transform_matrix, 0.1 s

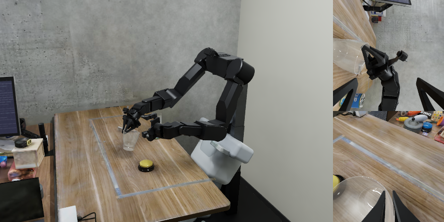R 655 62 146, 67 47 -58, 57 -82 0, 11. L 575 182 224, 53 -85 -4, 6 -1 100, 92. Camera 1006 1678 870, -33 -88 -34, -94 35 0
right matrix: 0.471 0.572 0.671 0.655 0.333 -0.820 0.466 0.062 0.817 0.004 -0.577 0.146; gripper: 0.011
left matrix: 0.845 0.064 0.531 0.575 0.533 -0.009 -0.846 0.182 -0.049 0.998 -0.042 0.224; gripper: 0.092

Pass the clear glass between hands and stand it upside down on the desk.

right matrix: 0.238 0.592 0.770 0.621 0.191 -0.806 0.561 0.049 0.952 0.014 -0.304 0.182; gripper: 0.000
left matrix: 0.834 0.154 0.530 0.564 0.525 0.075 -0.848 0.177 -0.170 0.985 -0.018 0.214
